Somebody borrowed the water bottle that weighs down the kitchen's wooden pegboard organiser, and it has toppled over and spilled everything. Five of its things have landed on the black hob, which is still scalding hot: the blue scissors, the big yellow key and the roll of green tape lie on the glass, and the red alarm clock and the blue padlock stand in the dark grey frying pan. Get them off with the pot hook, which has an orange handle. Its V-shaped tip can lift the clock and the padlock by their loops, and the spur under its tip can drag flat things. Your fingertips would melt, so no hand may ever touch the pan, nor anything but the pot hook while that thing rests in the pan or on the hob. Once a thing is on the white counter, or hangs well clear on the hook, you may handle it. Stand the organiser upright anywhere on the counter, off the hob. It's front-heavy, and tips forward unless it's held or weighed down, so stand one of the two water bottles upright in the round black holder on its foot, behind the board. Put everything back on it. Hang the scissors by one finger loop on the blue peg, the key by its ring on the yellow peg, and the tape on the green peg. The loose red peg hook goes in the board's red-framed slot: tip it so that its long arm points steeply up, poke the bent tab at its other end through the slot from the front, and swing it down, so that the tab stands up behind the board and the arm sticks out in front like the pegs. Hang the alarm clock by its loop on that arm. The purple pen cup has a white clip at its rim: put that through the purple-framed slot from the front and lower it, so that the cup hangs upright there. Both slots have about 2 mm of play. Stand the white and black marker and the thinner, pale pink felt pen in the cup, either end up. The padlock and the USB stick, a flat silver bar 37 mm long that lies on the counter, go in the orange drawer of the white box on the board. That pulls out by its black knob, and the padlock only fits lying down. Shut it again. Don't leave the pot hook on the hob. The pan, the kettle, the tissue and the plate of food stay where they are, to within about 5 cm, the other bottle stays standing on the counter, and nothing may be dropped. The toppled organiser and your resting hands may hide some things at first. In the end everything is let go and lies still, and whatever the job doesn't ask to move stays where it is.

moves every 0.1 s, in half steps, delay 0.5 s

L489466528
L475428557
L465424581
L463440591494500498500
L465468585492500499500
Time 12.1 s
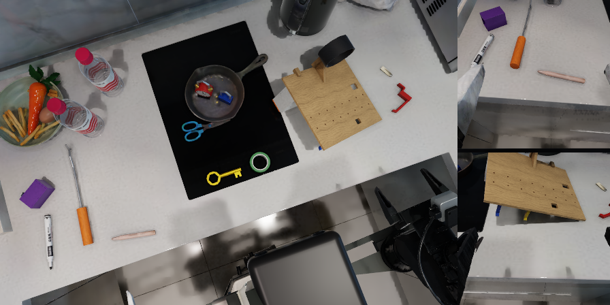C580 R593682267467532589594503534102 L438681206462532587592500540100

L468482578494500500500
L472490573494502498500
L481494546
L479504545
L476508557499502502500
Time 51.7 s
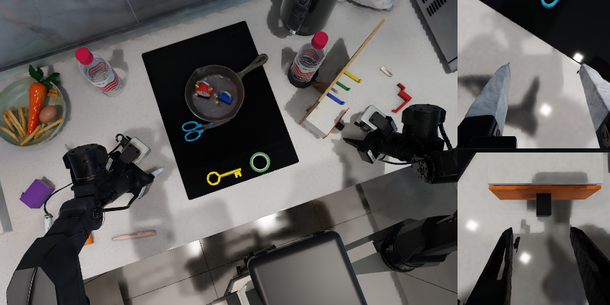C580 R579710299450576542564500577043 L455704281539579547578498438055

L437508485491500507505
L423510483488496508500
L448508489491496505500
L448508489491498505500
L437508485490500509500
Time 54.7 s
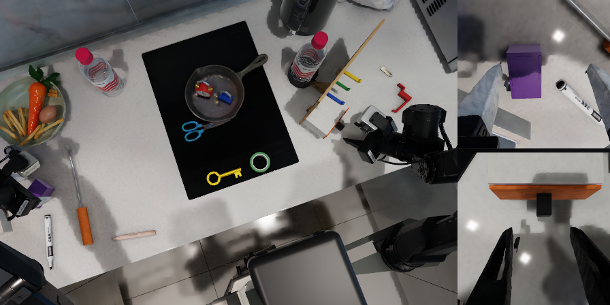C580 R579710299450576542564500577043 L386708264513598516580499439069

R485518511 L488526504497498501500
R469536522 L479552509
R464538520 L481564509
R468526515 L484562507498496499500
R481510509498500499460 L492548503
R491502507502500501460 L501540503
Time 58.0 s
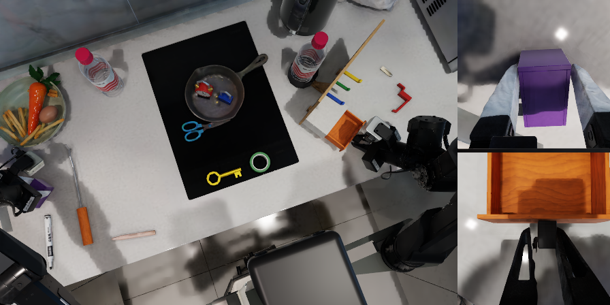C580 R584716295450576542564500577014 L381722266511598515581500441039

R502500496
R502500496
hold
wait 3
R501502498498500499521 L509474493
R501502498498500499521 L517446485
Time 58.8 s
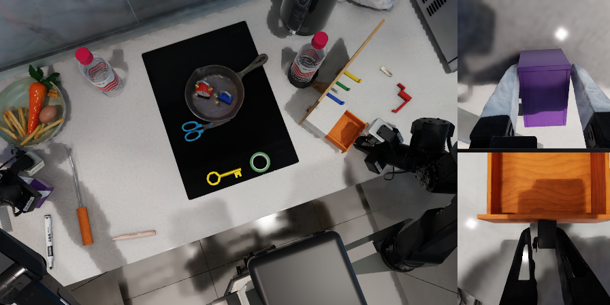C580 R585716294450576542564500577014 L381722266511598515581500441039

R500500500500500500516 L514442486
L529442499501496498490
L554456501496492494490
L555468503496496494490
L556472506497496492490
L562476506495492491490
L574480504494494489490
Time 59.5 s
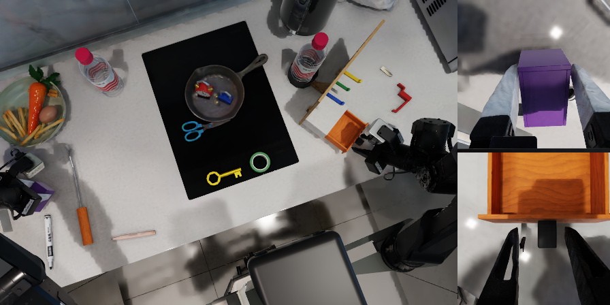C580 R586716293450576542564500577034 L384716264513598513581497442039

R508482501 L578480506494494489490
R517462501 L575480507494492489490
R523448507505500498500 L575480507494494489490
R506452502509494495500 L575482507494494489490
R485460494511488494500 L575482507494492489490
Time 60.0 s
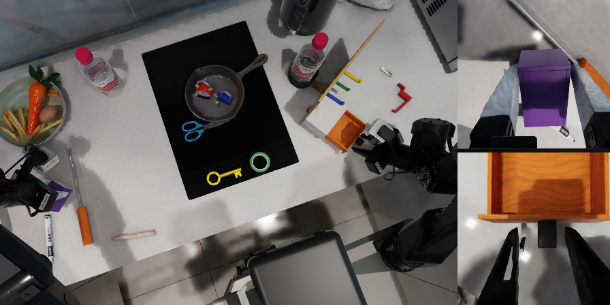C580 R586716293450576542564500577034 L399713264520598508585486448039

R474462489512484492500 L575482507495492487490
R465466486513482490500 L575480507495494487490
R459468485515480489500 L575482507495494487490
R454470481515478489500 L575482507495492487490
R453474478515478491505 L576482505494492489490
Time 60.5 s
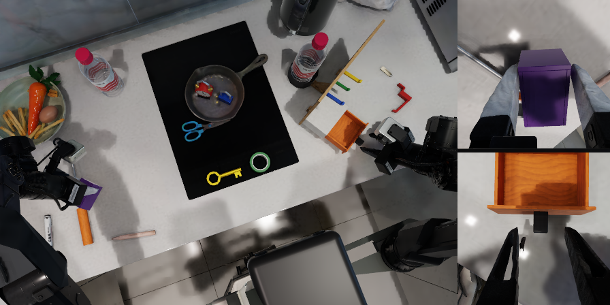C580 R588708292450576541562498578034 L418711266530596501586474457039

R453474478515476491505 L575482507494494489490
R453476478513476490500 L574482509495494487490
R453478478513478490500 L572484508495492487490
R450478479515478491500 L575486507495492487490
R449480477512476492500 L575486507495494487490
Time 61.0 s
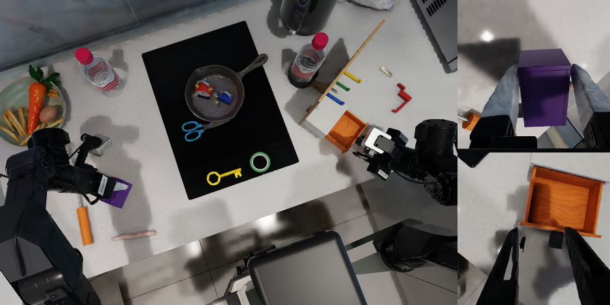C580 R580701289452577543548483586035 L437709267540591496586461467039

R449482477512476492505 L575484507495494487490
R451484478513476490505 L574484509495492487490
R451486478512476492500 L574486509495492487490
R451486478512476492500 L575486507495492487490
R452488476513476490500 L575488507493494486490
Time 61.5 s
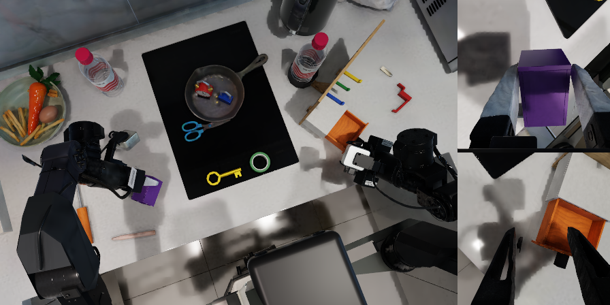C580 R569696284453577543530468590038 L456708268550586492583449477039

R452488476513476490500 L575486507493494486490
R452490476511476489500 L574488509495492487490
R452490476511478489500 L573484511497492486490
R452490476511478489500 L574484509495492485490
R470494483507484494500 L543488505498496490490
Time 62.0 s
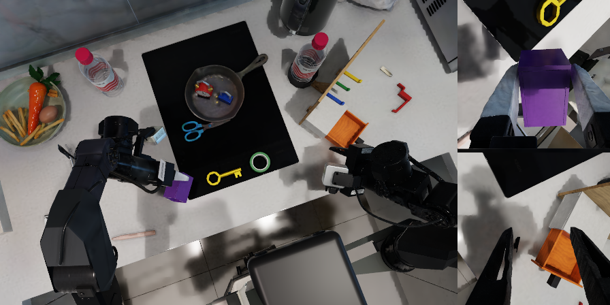C580 R559692280452576544511455589043 L475705269560580490579439488039

R469496485507484494506 L543490505498498490490
R464494483511482489506 L557486508494492489490
R455492479513478488500 L574486509495492487490
R444492473514474486500 L548486505499496491490
R437492470517472485500 L514488503
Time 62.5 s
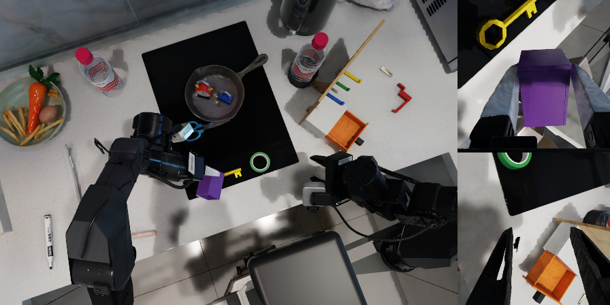C580 R548690275452576543491446584043 L493704271568572489572431498039

R432494465518468483500 L497490503
R432494465518468482500 L496490505
R432498465518470482506 L496492505
R432502465518470483506 L496492505
R439506469517470485505 L496492505
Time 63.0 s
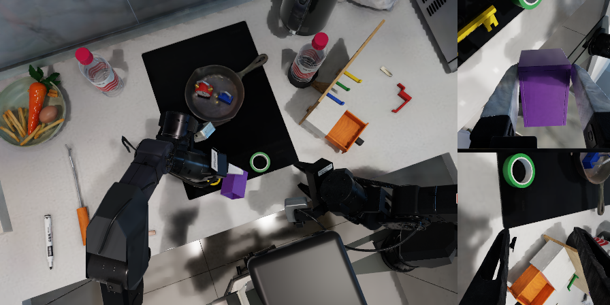C580 R539688271452576544472439574048 L506703271574567488567426505039

R448508474514476486500 L497494503
R456508480511482489500 L499496502
R475504487507490494500
R480504490506492496500
R480504490507490494500
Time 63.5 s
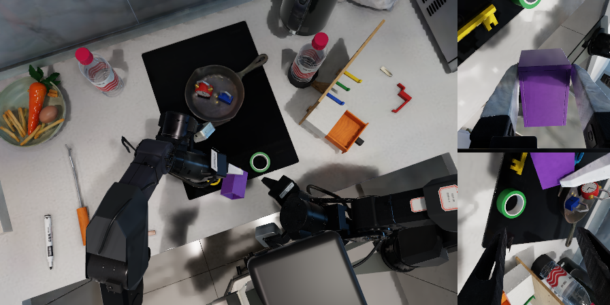C580 R523688264452576544445435552054 L506703271574566488567426505039

R479502489506490496500
R483504489504492495500
R484504491504494495500
R484502491503492497500
R484504491503492497500
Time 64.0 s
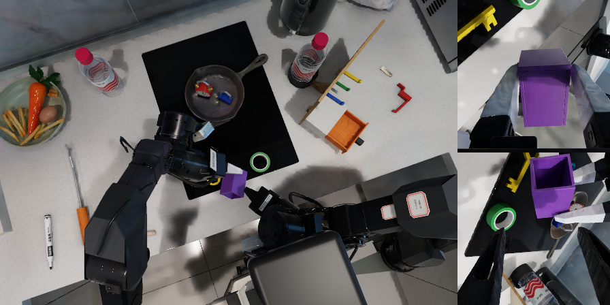C580 R515689260452576545434435539055 L505702272574566489567426505039

R486502492503494497500
R492502494
R495500496
hold
hold
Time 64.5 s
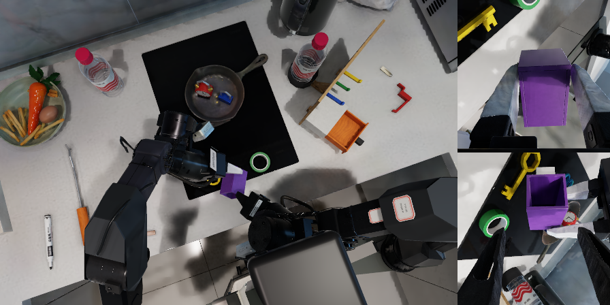C580 R511690259452576545430437532055 L505702272574566489567426505039

R490516509499496502500
R483528519497496503500
R489532521495500502500
R493530517
R490524513
R491522511498498499500
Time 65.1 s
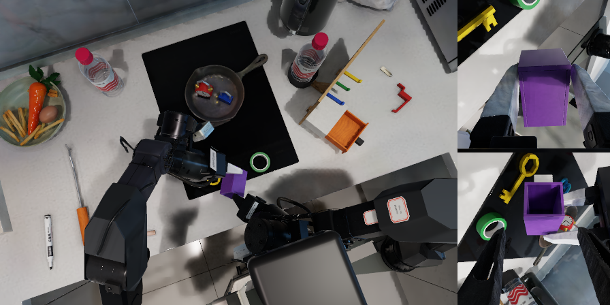C580 R509690258451575544429436530055 L505702272574566489567426505039

R494516508
R497512507
R495512507
R493514506
R493514506
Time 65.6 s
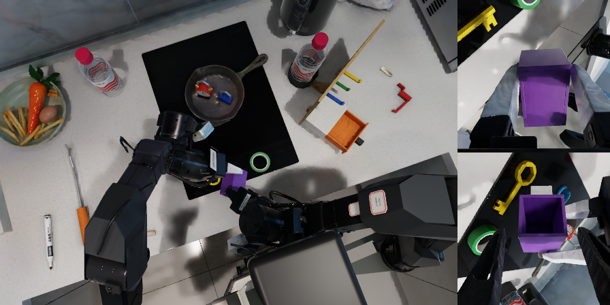C580 R506696261449575541429436530055 L505702272574566489567426505039

R493512506
R496506505500500500460
R499504502499500502460
R500502500499500502460
R497500501499500502461
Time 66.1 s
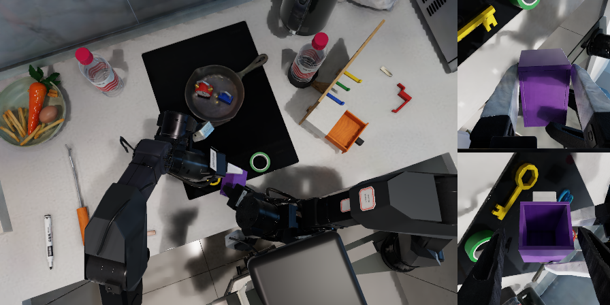C580 R504699263449576541429436530055 L505702272574566489567426505039

R499498502500500500461
R499498502500502500461
hold
hold
hold
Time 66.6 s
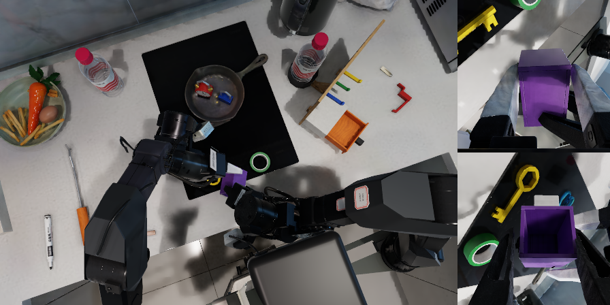C580 R504700264449576541429436530040 L505702272574566489567426505039

hold
L500500500500500500521
L500500500500500500521
L500500500500500500517
hold
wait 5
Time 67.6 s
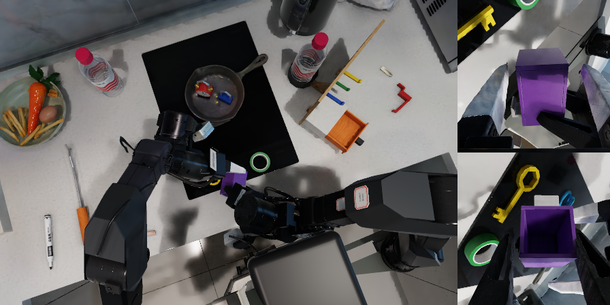C580 R504700264449576540429436530040 L506702272575566489566425505058

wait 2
L477480503
L454460507
L458464513
L456470506506504502500
L450474495507510505500
R527490503496504505490 L447490487508516508500
R556480506492508510490 L450506479511520511500
R558480507492510510490 L465512479509516510500
R557476508494510510490 L469510481508516508495
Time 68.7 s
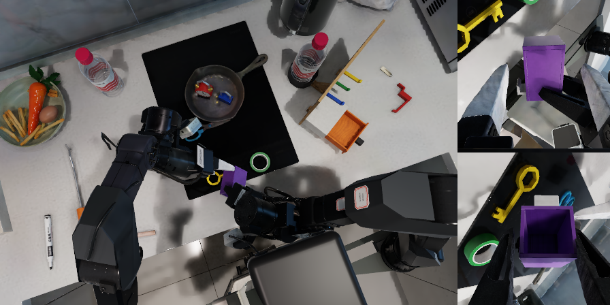C580 R504700264449576540429436530040 L498697272574567489567426504058

R563476509492510510490 L466510477510518508495
R574476509491512511490 L462510476509518510500
R549480507494510508490 L475506481504512506500
R551482508492508508490 L476506484506512507500
R560480507492510510490 L470510479510518508500
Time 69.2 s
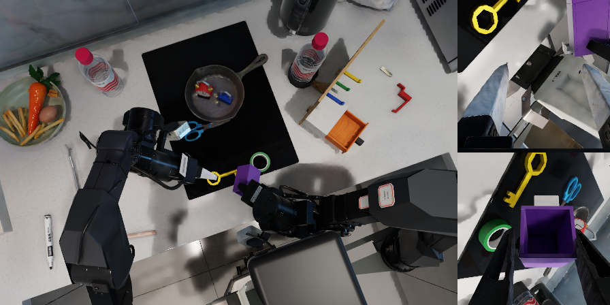C580 R512697264448575540434435536040 L488696269567572484571431487058

R575474512491514511490 L463510474510518508500
R547482506494508508490 L476506486507510505500
R547486511492510510490 L475506483508512508495
R560486512488514513490 L464512477511522511495
R563482515490516513490 L465510475510518508500
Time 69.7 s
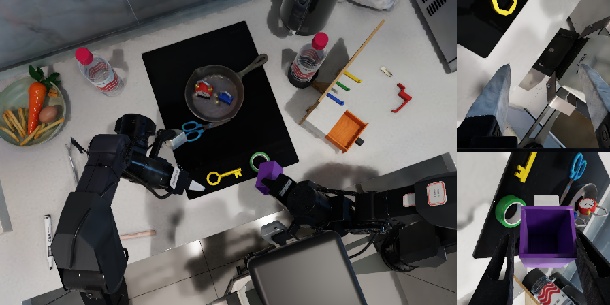C580 R526692266445574539442433546040 L481698264559578480572438470054

R561484519487518516490 L461510473511520509500
R565488525483522519490 L453514468514526512500
R550494521491518511490 L466508477510516508500
R548494524491520511490 L464508477510516508494
R555496525483522519490 L454514470516526513494
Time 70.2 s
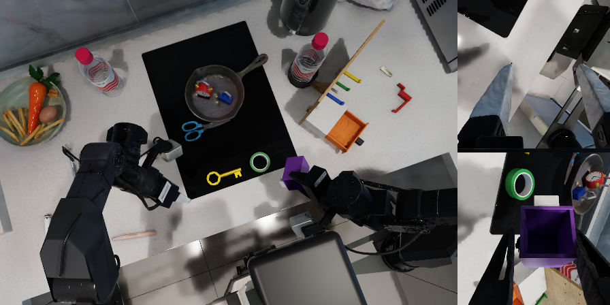C580 R540688269442572539454432557040 L474701259550584478570446454050

R569496537483528521490 L446516463515528515495
R570498544483530521490 L447512461515528515500
R568502550482532518490 L446514463518528514500
R567506552481534516490 L447514461518530514500
R562508554480532518490 L447514461515528515494
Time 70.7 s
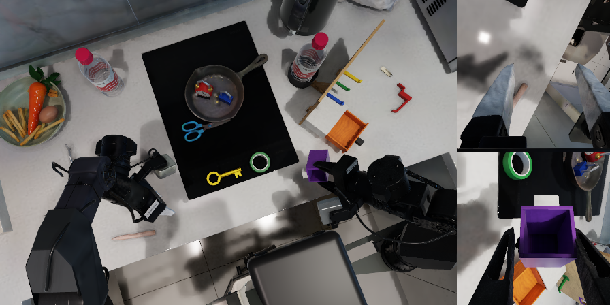C580 R552685273438568538472435571040 L464705253538590479562458434046

R559510557482532518490 L446514463515528515494
R557512562482530518490 L446514463518528514494
R552514563479528519490 L447514461518528514500
R548514567479528519490 L447514461515528515500
R546514567481526520490 L449514462515526515500
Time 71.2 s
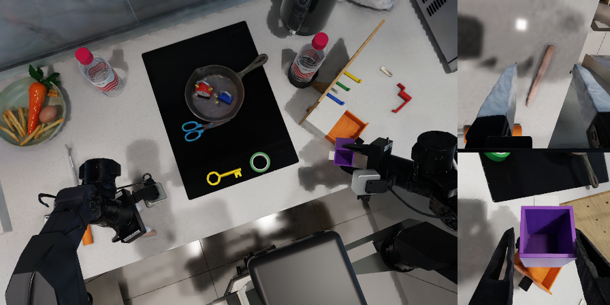C580 R566685282433562541501446584040 L450709244521597485544477413042

R530510543491516511490 L468508474510514508500
R526514543492514510490 L488502487
R525516554490516513490
R525520554488514513490
R524522553489512511490
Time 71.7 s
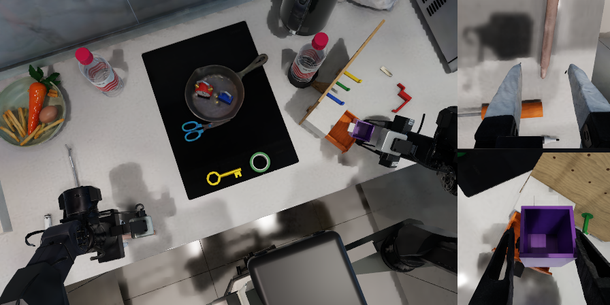C580 R578687296432558545530465589040 L437713236507600497519496402035

R524522562491512511490
R526524569493512512490
R525528566491512511490
R525528566492510510490
R521526565492510510490
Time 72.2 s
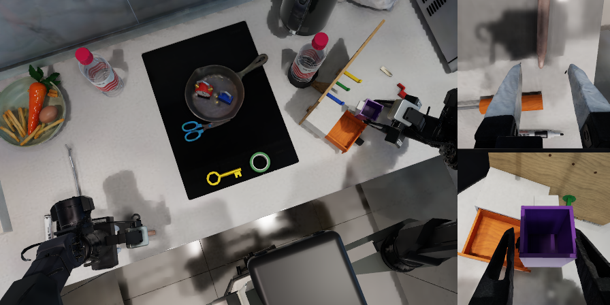C580 R584692309433555549545479587040 L434714234504600500516499401035

R516518545495508507490
R513514538498506506490
R512514535496506505490
R512512535498504504490
R510510528496504505490
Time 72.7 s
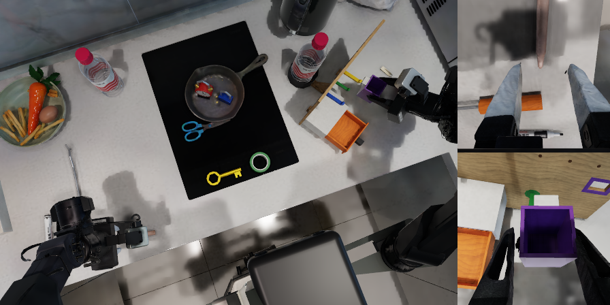C580 R590697325433553552556490582040 L434714234504600500516499401035

R509508521
R508506518499502502490
R507506516498504504490
R505504513
R505506513499502502490
